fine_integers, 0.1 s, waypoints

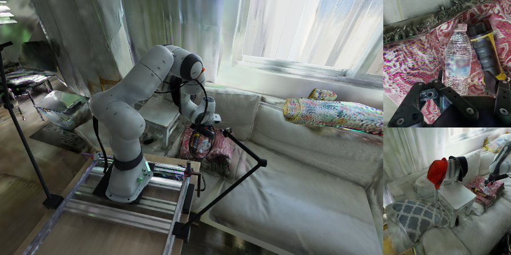R 492 -266 184, 7 3 -100, 45 89 6, 75. Camera -488 -376 1135, 74 16 -65, 21 -98 0
49168,-26550,18415,7199,29980,720,7510

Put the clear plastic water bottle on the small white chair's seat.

50033,-26777,12215,7319,29866,485,7495
